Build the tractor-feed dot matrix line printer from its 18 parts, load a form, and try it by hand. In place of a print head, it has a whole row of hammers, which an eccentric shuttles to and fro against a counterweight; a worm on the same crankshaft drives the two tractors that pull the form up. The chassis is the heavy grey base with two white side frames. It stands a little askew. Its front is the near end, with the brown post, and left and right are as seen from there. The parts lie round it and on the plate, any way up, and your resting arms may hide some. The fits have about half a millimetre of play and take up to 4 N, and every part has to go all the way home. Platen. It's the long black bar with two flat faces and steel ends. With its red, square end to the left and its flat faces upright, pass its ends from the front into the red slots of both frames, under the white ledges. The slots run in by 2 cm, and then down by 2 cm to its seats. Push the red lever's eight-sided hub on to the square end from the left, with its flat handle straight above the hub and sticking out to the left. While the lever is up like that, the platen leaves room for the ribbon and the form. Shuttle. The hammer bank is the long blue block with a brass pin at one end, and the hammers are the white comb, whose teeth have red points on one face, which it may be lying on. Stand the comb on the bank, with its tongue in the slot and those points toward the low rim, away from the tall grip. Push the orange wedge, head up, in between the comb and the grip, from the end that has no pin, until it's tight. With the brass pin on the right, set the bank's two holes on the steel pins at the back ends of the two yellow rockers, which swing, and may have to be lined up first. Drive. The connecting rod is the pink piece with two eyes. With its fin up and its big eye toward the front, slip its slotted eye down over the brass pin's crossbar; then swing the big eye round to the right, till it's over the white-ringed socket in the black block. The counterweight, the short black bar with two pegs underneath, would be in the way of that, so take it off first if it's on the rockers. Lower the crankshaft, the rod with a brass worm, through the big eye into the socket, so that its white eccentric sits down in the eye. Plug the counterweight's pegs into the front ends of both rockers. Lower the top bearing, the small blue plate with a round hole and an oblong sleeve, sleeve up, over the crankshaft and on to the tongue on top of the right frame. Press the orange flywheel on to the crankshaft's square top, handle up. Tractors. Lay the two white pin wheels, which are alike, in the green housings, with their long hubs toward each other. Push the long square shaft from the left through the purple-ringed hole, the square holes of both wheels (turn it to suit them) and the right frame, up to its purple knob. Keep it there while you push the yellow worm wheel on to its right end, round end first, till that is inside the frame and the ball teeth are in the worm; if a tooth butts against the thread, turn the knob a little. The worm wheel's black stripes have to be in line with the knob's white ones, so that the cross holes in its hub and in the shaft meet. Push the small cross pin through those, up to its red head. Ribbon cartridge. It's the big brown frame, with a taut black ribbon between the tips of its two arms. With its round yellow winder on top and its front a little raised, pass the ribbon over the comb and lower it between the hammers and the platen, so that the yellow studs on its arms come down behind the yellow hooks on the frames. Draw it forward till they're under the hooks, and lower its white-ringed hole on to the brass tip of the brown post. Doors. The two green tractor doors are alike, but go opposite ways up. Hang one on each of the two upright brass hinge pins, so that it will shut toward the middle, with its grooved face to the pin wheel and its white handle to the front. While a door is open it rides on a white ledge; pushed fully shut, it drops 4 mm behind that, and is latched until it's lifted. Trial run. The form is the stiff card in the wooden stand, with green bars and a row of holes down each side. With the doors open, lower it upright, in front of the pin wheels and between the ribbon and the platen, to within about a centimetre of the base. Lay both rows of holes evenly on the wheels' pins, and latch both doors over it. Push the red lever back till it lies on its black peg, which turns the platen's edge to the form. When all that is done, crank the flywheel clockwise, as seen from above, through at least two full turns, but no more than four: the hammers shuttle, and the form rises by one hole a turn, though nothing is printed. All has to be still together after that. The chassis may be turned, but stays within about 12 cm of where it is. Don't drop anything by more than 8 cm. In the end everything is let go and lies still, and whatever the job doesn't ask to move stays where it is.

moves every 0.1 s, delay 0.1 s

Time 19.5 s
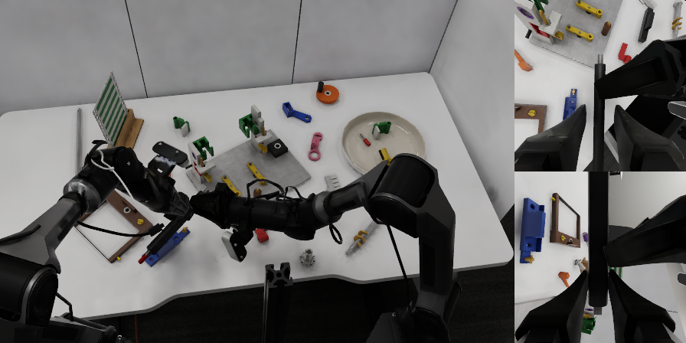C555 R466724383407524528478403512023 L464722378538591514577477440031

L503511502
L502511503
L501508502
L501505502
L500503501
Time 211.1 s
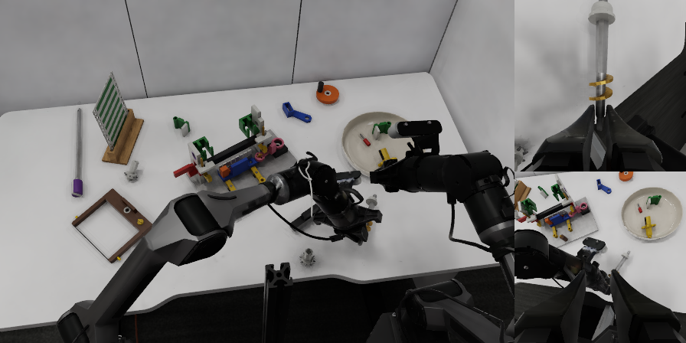C555 R556696383468580551594524523028 L555746380553583486580445477011

R486510501486505513500 L487464515491487492490
R489508500488504511500 L489469512492489493490
R488507501488503512500 L487466514492488492490
R487506503488504513500 L484463517492487491490
R489505502490503511500 L487468513493489492490
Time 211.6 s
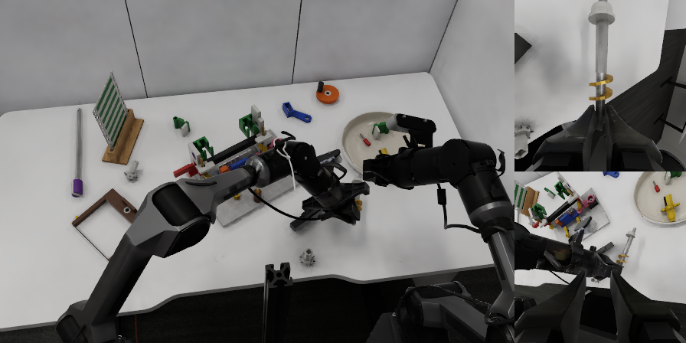C555 R552699385459581542591540512028 L550736385561578487578438494011

R489503504490504513500 L486466514493488491490
R489503506489505515500 L483463515492487490490
R490502504491503512500 L485469512493489492490
R490501506491504513500 L484467513492488491490
R490501508491505515500 L481464515492487490490
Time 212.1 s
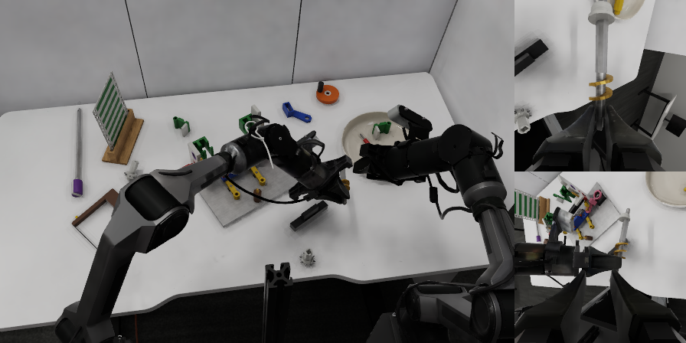C555 R548701389447577535582558497028 L543724391571570491570431514011

R492500506493504513500 L484470511493489492490
R492499509493505515500 L483467511493489491490
R492499512491506517500 L480465512493488490490
R492500516491507520500 L480466511493488490490
R493499519491508522500 L482468511493489490490
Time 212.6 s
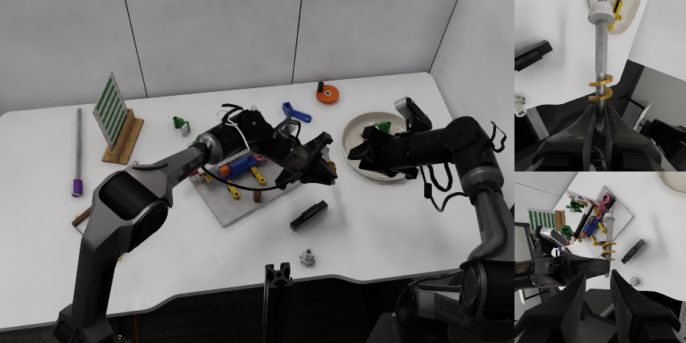C555 R545700396436568535567572482028 L535714396579562496560426531011

R494499521493509522500 L488478507496492493490
R495499523494510522500 L494486503498496496490
R490507520495508519500 L499491499499498497490
R487513516496506514500 L500492499
R485516512498504511500 L500492499
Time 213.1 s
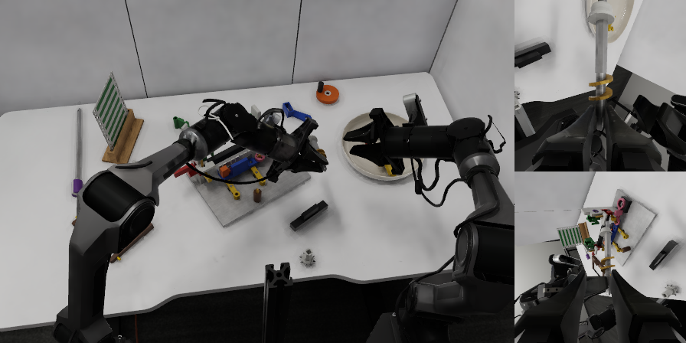C555 R543701406424552540541585467028 L531709399582557501552424539011

R487511507499502507500 L500492499
R487510501499500504500 L500494499
R488509497 L500496500
R488510495
R489509494
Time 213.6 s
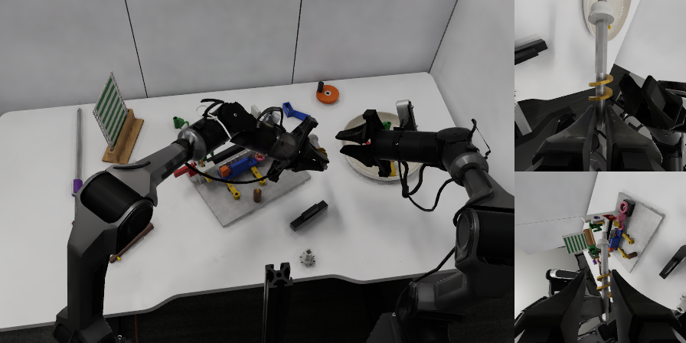C555 R540706410423548543534587464028 L531707399583556501551424540011

R490508494
R491507495
R491507495499498501500
R491506495
R493504494
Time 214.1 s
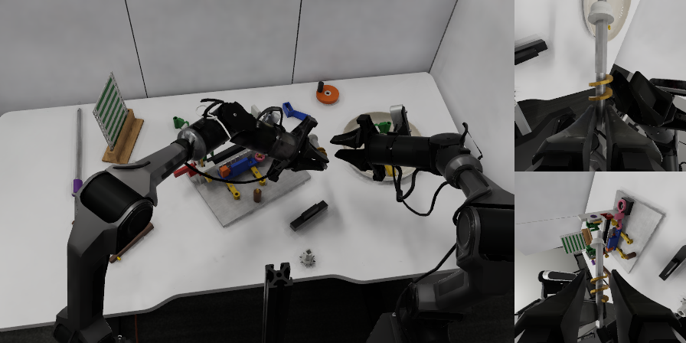C555 R538709409423548543534587464028 L531707399583556501551424540011

R494502494
R495501495
R495501495
R495500495
R495500494
R496500495
R497500496
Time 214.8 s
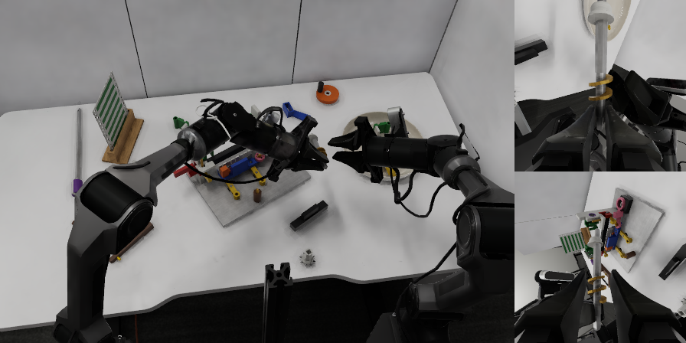C555 R537711409423548542534587463028 L531707399583556501551424540010

R498499497
R498498498
R498498498
R499498499
hold
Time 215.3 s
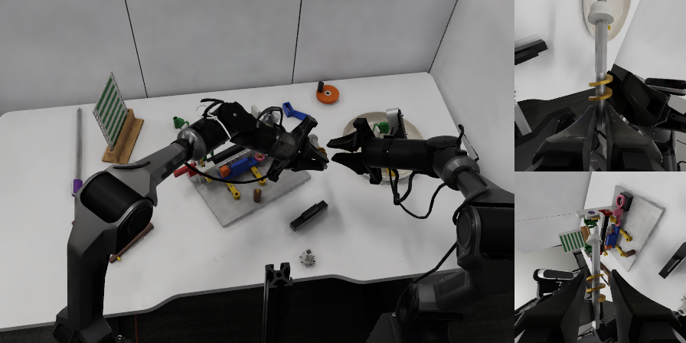C555 R536711408423548541534587463028 L531707399583556501551424540011

hold
hold
hold
R495501504500498497500
R489503507500496495500
R491503508500497495500
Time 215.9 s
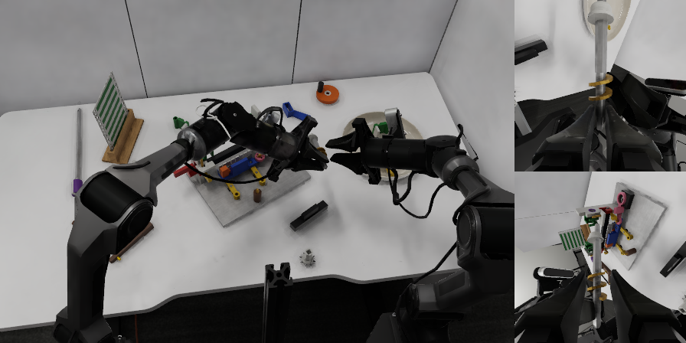C555 R535710408422548540534587464028 L531707399583556501551424540011

R493506510500499495500
R494508510500500496500
R494508510500500496500
R497506509501501497500
R498505509
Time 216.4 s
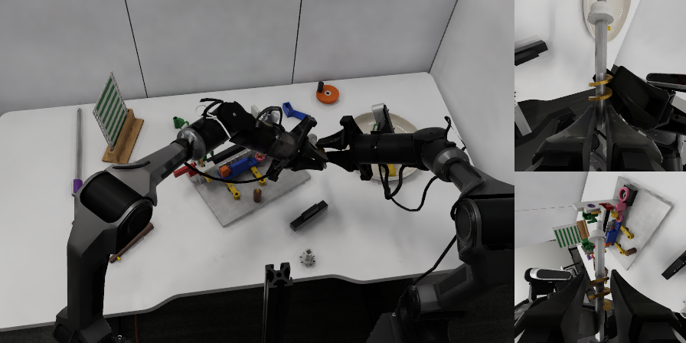C555 R531712409422551537539585465028 L531707399583556501550424540011

R497506509
R496506509
R495506510
R497505509
R499504508
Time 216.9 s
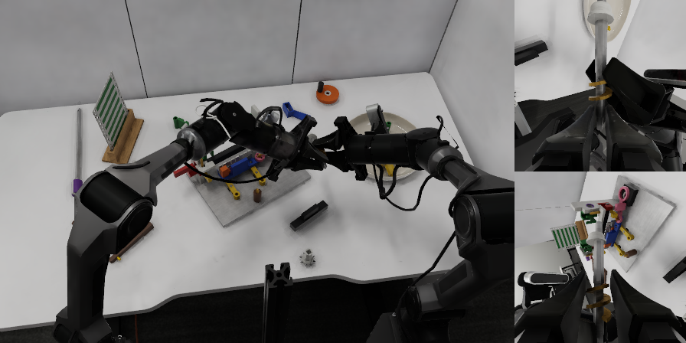C555 R529714410422551536540585465028 L531707399583556501550424540011

R501502507
R501502507
R501502506
R501502506
R502501505
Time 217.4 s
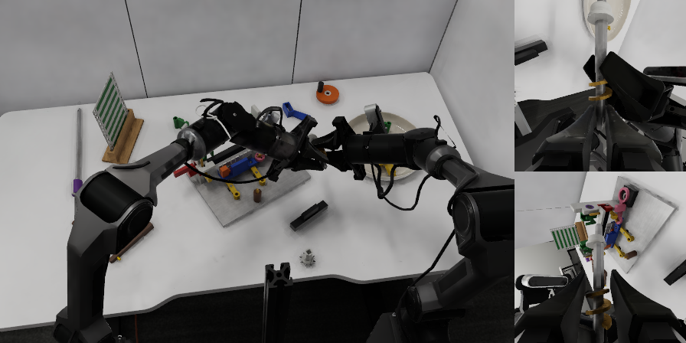C555 R528714411423552537540585465028 L531707399583556501551424540011

R501500504
hold
hold
hold
hold
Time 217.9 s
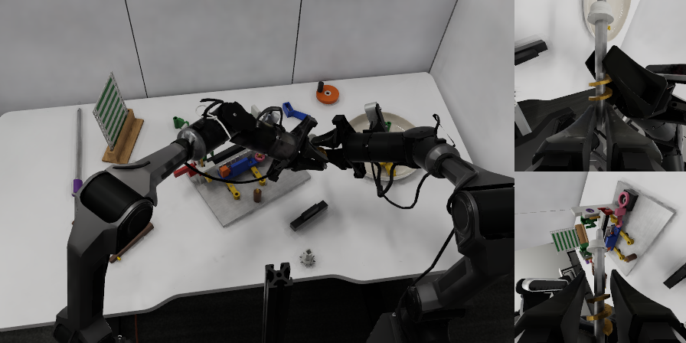C555 R529714412423552538540585466028 L531707399583556501551424540011

R500500499500499500472
R500500499500499500472
R500500499500500500479
R500500499499500500479
R500500499499500500479
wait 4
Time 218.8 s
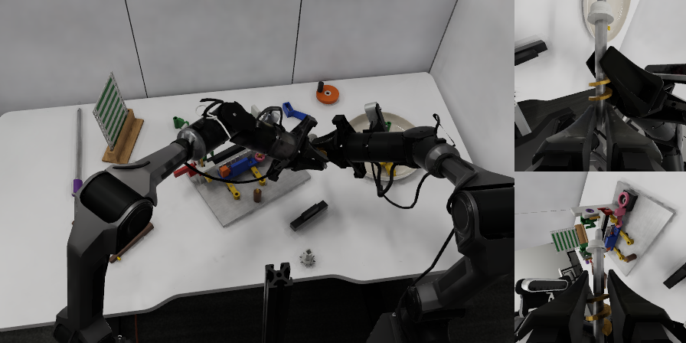C555 R529715412424552538540585466021 L531707399583555501550423540011

R500500500500500500514
R500500500500500500513
R500500500500500500511
hold
R500501502500497500500
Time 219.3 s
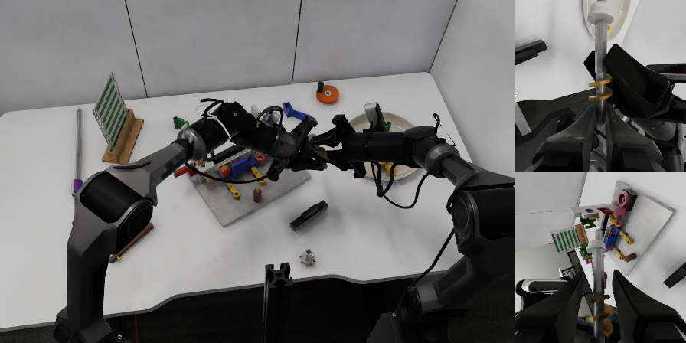C555 R529715412424552538540585465033 L531707399583555501550423540011

R501502503499496501500
R500503503498494502500
R500503503497493502500
R500503504497493502500
R499502504497493503500
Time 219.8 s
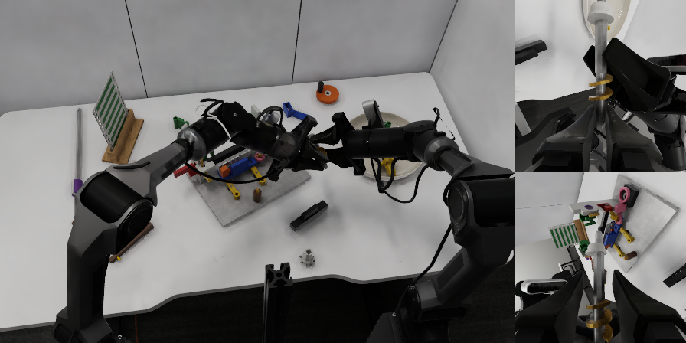C555 R528715413421552533541584465033 L531707399583555501550423540011

R500502503496493503500
R500503503496493503500
R500502502497496502500
R500501500498498502500
hold
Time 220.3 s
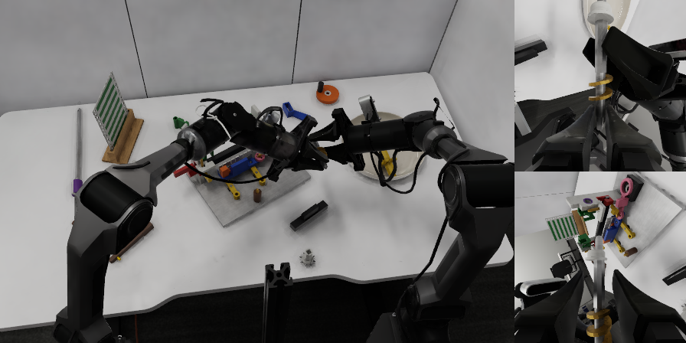C555 R527716415417550523541584465033 L531707399583555501550423540011

hold
hold
hold
hold
hold
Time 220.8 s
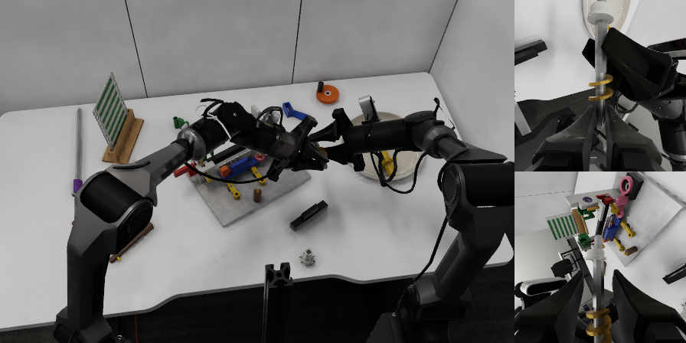C555 R528716415416550522541584464033 L531707399583555501550423540011

hold
hold
R500500501501500500466
R500500501501500500466
R500500501501500500481
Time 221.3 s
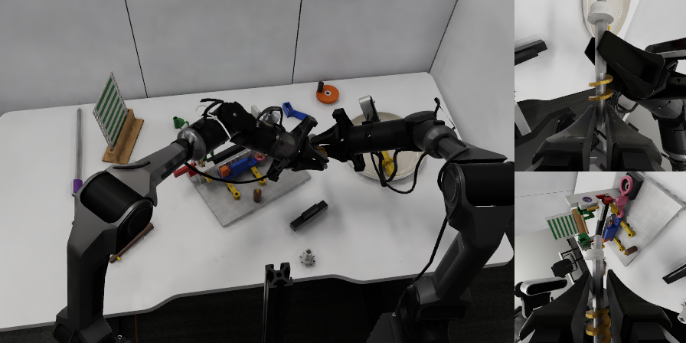C555 R528716415416550522541584465015 L531707399583555501550423540011

R500500500500500500489
R500500500500500500489
R500500500500500500489
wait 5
L499500500
L500500500500500500514
L500500500500500500512
L500500501500500500509
L500500500
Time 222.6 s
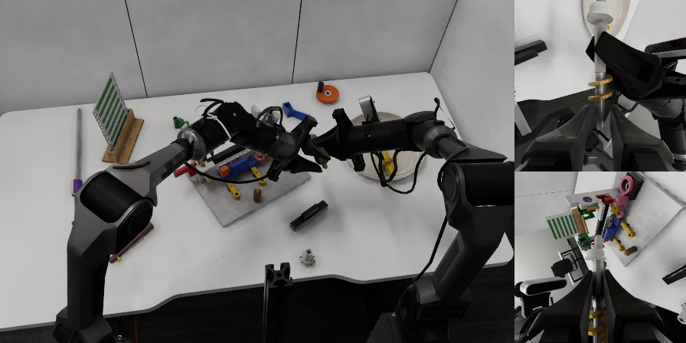C555 R528716415416550522541584465012 L531707399583555501550423540021

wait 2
L491495500
L482490500
L475486499
L471486498
L480493498
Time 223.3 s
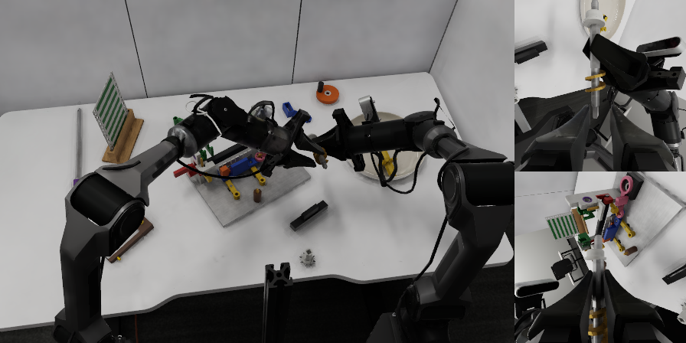C555 R528716415416550522541584465012 L527702399584554502549422540021

L489500498
L496504498
L497506497
L498506498
L498505498
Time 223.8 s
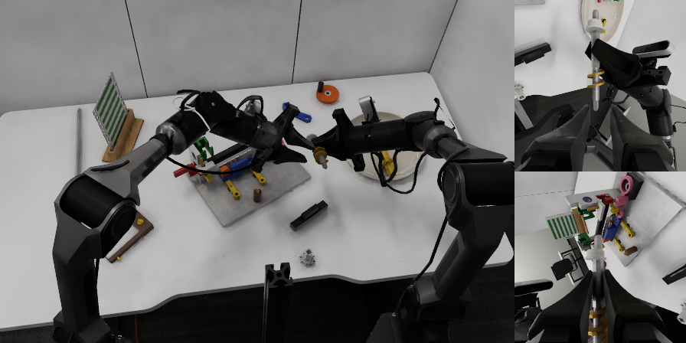C555 R528716415416550522541584465012 L523700400584554503549422540021

L498504499
L499503499
hold
hold
hold
